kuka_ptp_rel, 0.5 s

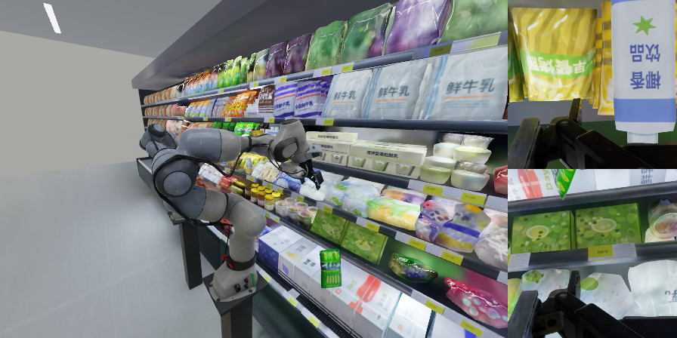R joints -3 -62 -7 -159 -5 126 -5, 351 -428 671, 47 -2 -88, 3 100 -1, 88. L joints -21 -49 65 -169 6 207 42, 425 649 640, 93 21 -30, -22 98 0, 88. Camera -353 -946 993, 56 78 -27, 81 -58 0

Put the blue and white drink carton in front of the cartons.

L: PTP_REL {A1 -1.18, A2 0.36, A3 0.81, A4 0.42, A5 -0.11, A6 0.46, A7 -0.10}
